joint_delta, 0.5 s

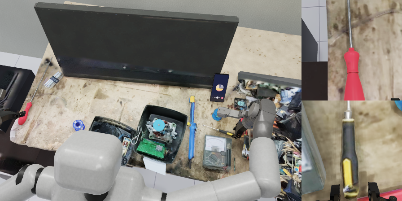R joints 107 64 -133 -64 28 1 67, 440 -484 42, 5 13 -99, 98 -18 3, 31. L joints 51 48 -64 -111 -45 58 -32, 313 555 100, 66 1 -75, 1 -100 0, 72. Camera -110 -185 1237, 47 10 -88, 20 -98 0

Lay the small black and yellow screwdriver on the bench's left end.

R497475501465413563504499 L500500500500500500500501
